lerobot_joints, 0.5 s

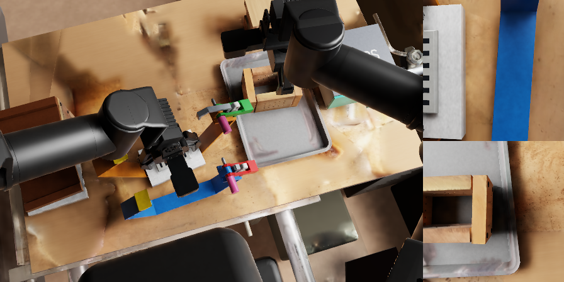R joints -63 -51 74 -97 13 51 84, 491 -294 114, 0 0 -100, 99 -12 0, 105. L joints -84 12 -118 -83 -9 -6 -59, 396 -20 14, 0 0 -100, -14 99 0, 100. Camera 118 -40 932, 30 -8 -95, -27 -96 0
{"right_j1.pos": -63.2, "right_j2.pos": -51.1, "right_j3.pos": 73.6, "right_j4.pos": -96.8, "right_j5.pos": 12.9, "right_j6.pos": 50.6, "right_j7.pos": 83.7, "right_grip.pos": 99, "left_j1.pos": -84.1, "left_j2.pos": 11.5, "left_j3.pos": -118.4, "left_j4.pos": -83.3, "left_j5.pos": -9.0, "left_j6.pos": -6.4, "left_j7.pos": -58.9, "left_grip.pos": 93}

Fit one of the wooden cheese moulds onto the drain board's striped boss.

{"right_j1.pos": -59.5, "right_j2.pos": -49.4, "right_j3.pos": 73.7, "right_j4.pos": -93.2, "right_j5.pos": 11.9, "right_j6.pos": 48.2, "right_j7.pos": 78.6, "right_grip.pos": 99, "left_j1.pos": -84.1, "left_j2.pos": 11.5, "left_j3.pos": -118.4, "left_j4.pos": -83.2, "left_j5.pos": -9.1, "left_j6.pos": -6.4, "left_j7.pos": -58.9, "left_grip.pos": 93}
